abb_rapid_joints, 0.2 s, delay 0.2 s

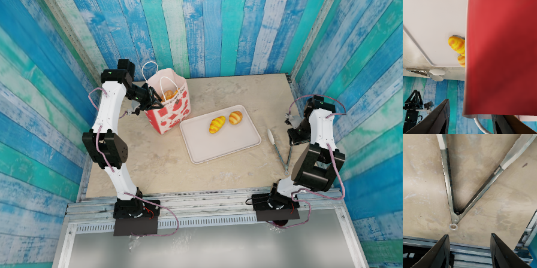R joints -25 84 69 -76 0 -37, 219 -404 136, -1 0 -100, 22 -98 -1, 33. L joints -4 109 115 -83 37 -113, 383 174 257, 14 -62 -77, 97 24 -1, 35. Camera -190 11 980, 49 -1 -87, -5 -100 -2
T_ROB_R: MoveAbsJ [-24.6,84.0,69.3,-76.1,0.4,-36.9], vmax, fine, tool0;
T_ROB_R: g_MoveTo 33.4;
T_ROB_L: MoveAbsJ [-4.0,109.1,115.3,-82.6,37.3,-113.0], vmax, fine, tool0;
T_ROB_L: g_MoveTo 34.6;

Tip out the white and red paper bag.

T_ROB_R: g_MoveTo 33.8;
T_ROB_L: MoveAbsJ [-4.7,105.2,109.0,-76.0,36.1,-115.0], vmax, fine, tool0;
T_ROB_L: g_MoveTo 33.9;
